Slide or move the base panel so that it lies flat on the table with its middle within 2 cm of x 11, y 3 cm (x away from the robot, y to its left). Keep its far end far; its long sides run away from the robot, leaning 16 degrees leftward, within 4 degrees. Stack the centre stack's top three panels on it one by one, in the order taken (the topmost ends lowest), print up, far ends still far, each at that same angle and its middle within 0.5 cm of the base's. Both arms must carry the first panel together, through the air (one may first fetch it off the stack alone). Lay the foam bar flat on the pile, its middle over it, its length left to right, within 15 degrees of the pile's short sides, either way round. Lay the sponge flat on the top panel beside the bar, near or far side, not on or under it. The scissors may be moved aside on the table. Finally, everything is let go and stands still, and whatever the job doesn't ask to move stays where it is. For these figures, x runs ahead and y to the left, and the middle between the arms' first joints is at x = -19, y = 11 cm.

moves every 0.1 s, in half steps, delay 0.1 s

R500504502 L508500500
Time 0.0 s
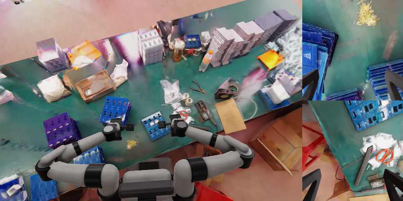C567 R540784321501600502495498600089e596697270 L449785314501600501506501400089e397698258

R500508504500498502500 L514496505502498498500
R499520510498494504500 L534498506502494496500
R501530516498492504500 L548500507502490496500
R501538522498490506500e491506515 L567504512504490494500e523530554
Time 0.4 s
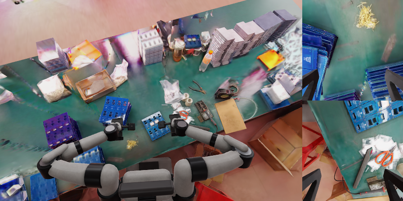C567 R540786323500600502493498600089e596698270 L453785314501600501509501400089e398700261

R497542522498488508500e491508517 L577510513502488492500e528538560
R497530518498492504500 L557506514504492496500
R493532520500490506500 L555510521506492494500
R493544524498486508500 L557528518502488494500
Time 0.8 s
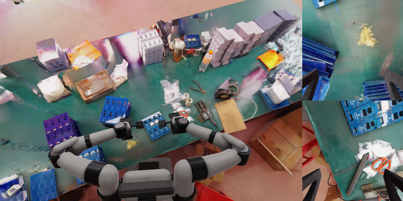C567 R539793327496600500485499599089e595700273 L466787316505600503516502401089e403708271

R501550524496488508500 L563534516500488492500
R497550524496486508500 L559540516500488492500e536564532
R493552524496484508500 L549546523502486492500e536560526
R495554522496486508500 L543546525502488494500
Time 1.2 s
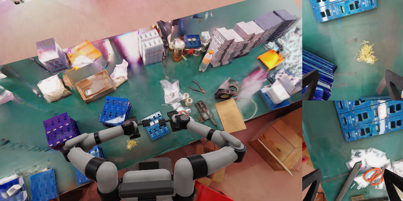C567 R538802333491600498475499597089e593706276 L477796320510599504525501403089e409722278

R495552522495486510500 L536550526502488494500
R495550522495486510500 L528556526502486494500
R497548520496488508500 L522556529502486494500
R495546516496488506500 L518554527502488492500
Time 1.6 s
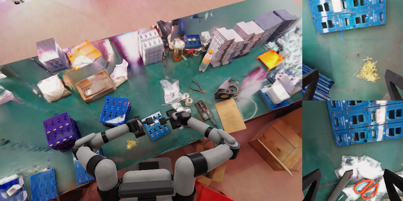C567 R538812339485599495466499594089e591714280 L483807324513599505534500406089e415734279

R495540514496490506500 L512548527504490494500
R495532512496492506500 L505542522504490496500
R496522506498494504500 L505528518504492496500e512510503
R498518504498496502500 L503520518504494498500e508502506
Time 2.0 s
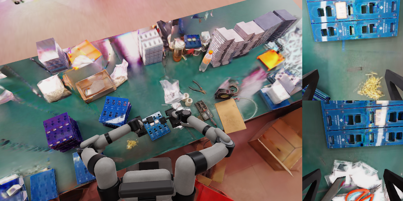C567 R537819342482598492459500591089e588720283 L486817328517598507541499409089e419742278

R498516504498496502500 L501516516502496500500
R500516506498496502500 L501512516504496498500
R500514502 L501510514
R500512500498498502500 L497510514502496500500
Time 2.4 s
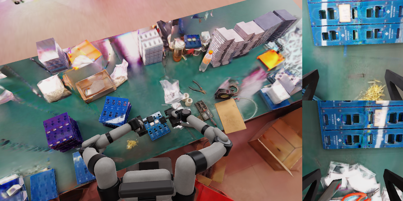C567 R536821344481598491457500590089e587722284 L486821330518598507543499410089e420743279

R500510500 L497506514
R502510502498498502500 L501504514504496498500
R502510502 L499506512
R502510500498498502500 L497508512
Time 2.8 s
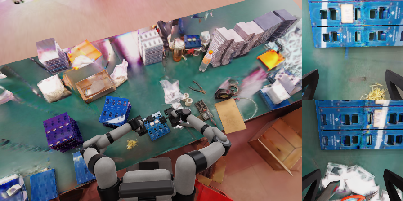C567 R536823345480598491456499590089e586724284 L486823331519598508544498410089e421744279

R502508498 L497502510
R502506498 L500498508
R502504498 L500496508
R500502496 L500496508
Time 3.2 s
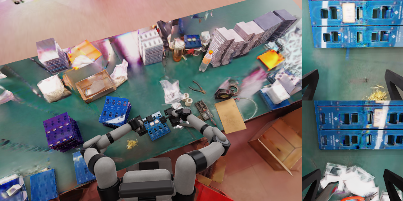C567 R536823345480597490455500589089e585724285 L486825331519598508545499411089e421745279

R502502496 L498496508
R502502496 L498496508
R502502498 L498496506
L498496506
L498498504
hold
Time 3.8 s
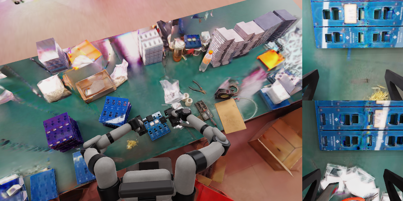C567 R536824345479597490455500589089e585725285 L486824332519598509545499411089e421745279

hold
R500506500 L500506502
R500510500 L500510502
R500524498 L504524500
R494534500 L506536498
R492548500 L508550497498498498500
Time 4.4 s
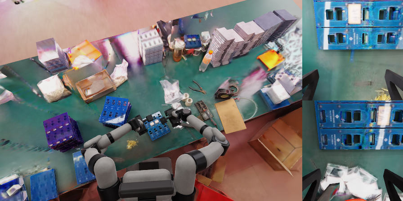C567 R537827344480597489455501589089e585727285 L486827333518598510546501411089e422746279

R490554499 L510558497
R490550497 L512554493
R488542497502498502500 L510542497
R490526501 L510528497
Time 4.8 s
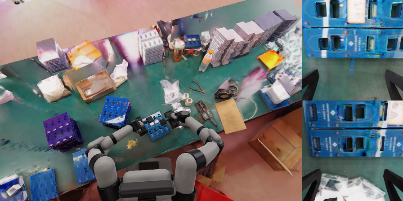C567 R537837344480597489455501589089e581733286 L486837334518598510547501412089e426750278

R492516503 L508520495
R490506503 L512510497
R488502501 L514504499
R480498497 L522500501
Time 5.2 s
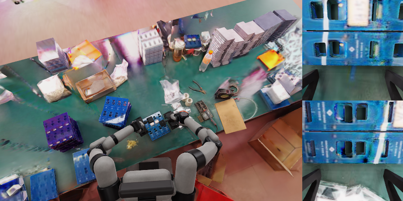C567 R536840343480597489454501589089e580735286 L487840334518598511547501412089e428751278

R474498492 L524500503
R473498490 L522498503
R478500493 L518498501
R479498489 L518496499
